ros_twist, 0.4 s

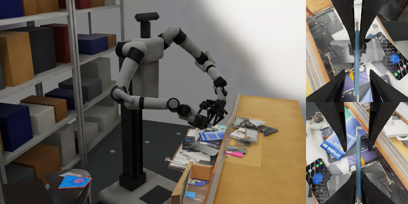R 489 -40 144, 10 76 -64, 99 -12 1, 7. L 495 16 147, -6 -63 -78, -99 10 -1, 38. Base. Camera 1297 -1430 862, -61 72 -34, 76 65 0

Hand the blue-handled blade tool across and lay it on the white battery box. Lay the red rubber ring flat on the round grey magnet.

right_twist: {linear: {x: 0.000, y: 0.000, z: 0.000}, angular: {x: 0.00, y: 0.00, z: 0.00}}
right_gripper: {position: 0.000}
left_twist: {linear: {x: -0.002, y: -0.018, z: -0.013}, angular: {x: -0.01, y: 0.00, z: 0.00}}
left_gripper: {position: 0.038}
cmd_vel: {linear: {x: 0.000, y: 0.000}, angular: {z: 0.000}}
